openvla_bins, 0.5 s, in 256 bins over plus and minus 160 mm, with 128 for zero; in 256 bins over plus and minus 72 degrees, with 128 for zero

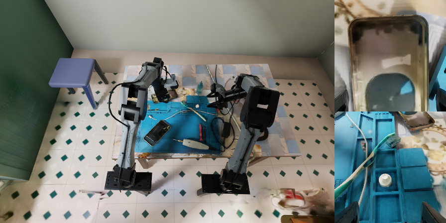R 227 -57 940, -80 21 56, 10 -88 47, 59. L -16 -94 1011, 31 44 85, 28 81 -52, 87. Camera 865, -1 -47 -88

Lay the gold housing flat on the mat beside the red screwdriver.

145 125 111 129 135 132 157 128 128 128 128 128 128 229
